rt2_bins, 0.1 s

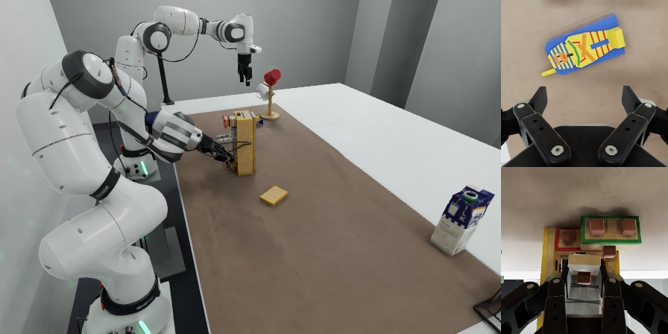R 394 84 61, 79 -9 -61, 11 99 0, 31. L 619 572 239, -1 0 -100, 7 -100 0, 87. Camera 146 -903 647, 28 80 -53, 95 -33 0

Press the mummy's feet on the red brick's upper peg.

0 128 128 128 128 128 128 254 128 128 128 128 128 128 3
